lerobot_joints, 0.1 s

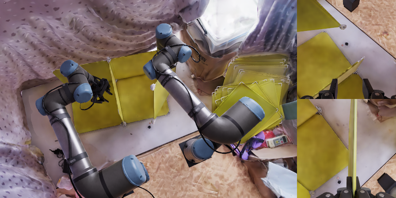R joints -73 -95 -86 -101 92 62, 485 -257 436, -21 -5 -98, -70 -69 19, 5. L joints -85 -95 -83 -112 74 144, 450 104 462, -33 -31 -89, -69 73 0, 41. Camera 69 29 1606, 24 -10 -96, -39 -92 0
{"right_j1.pos": -73.5, "right_j2.pos": -94.9, "right_j3.pos": -86.1, "right_j4.pos": -101.4, "right_j5.pos": 92.5, "right_j6.pos": 61.9, "right_grip.pos": 5, "left_j1.pos": -84.6, "left_j2.pos": -94.9, "left_j3.pos": -83.2, "left_j4.pos": -111.6, "left_j5.pos": 74.1, "left_j6.pos": 144.3, "left_grip.pos": 46}

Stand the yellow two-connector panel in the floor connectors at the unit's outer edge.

{"right_j1.pos": -72.0, "right_j2.pos": -94.6, "right_j3.pos": -84.2, "right_j4.pos": -107.2, "right_j5.pos": 100.5, "right_j6.pos": 78.2, "right_grip.pos": 0, "left_j1.pos": -79.7, "left_j2.pos": -95.0, "left_j3.pos": -82.2, "left_j4.pos": -121.1, "left_j5.pos": 69.6, "left_j6.pos": 134.9, "left_grip.pos": 46}
